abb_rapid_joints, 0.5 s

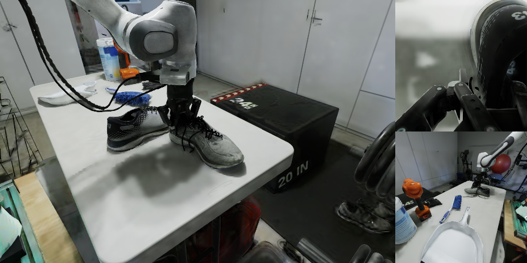R joints -15 9 2 -126 -1 133 84, 521 -116 60, -6 0 -100, 99 -11 -6, 40. Camera 145 -606 436, 57 63 -53, 73 -68 -3
MoveAbsJ [-14.7,9.3,2.3,-126.2,-0.7,132.6,84.1], vmax, fine, tool0;
g_MoveTo 39.7;

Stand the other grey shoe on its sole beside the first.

MoveAbsJ [-14.3,9.7,2.2,-125.7,-1.2,132.5,84.4], vmax, fine, tool0;
g_MoveTo 40.0;
